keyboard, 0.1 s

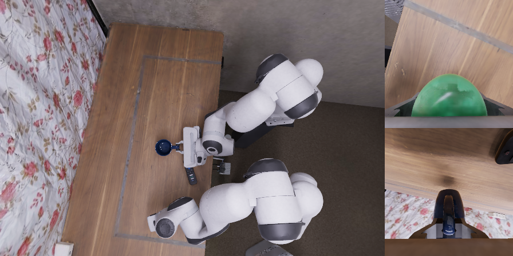R -72 1127 195, -93 37 6, 2 20 -98, 16. L -106 1153 -120, -3 100 8, -96 -1 -27, 63. Camera 1252, 0 97 25, 100 0 0

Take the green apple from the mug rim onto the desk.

R> d2 f5 w5 k2 l1 x16 L> d1 f7 w3 k2 l1 x5
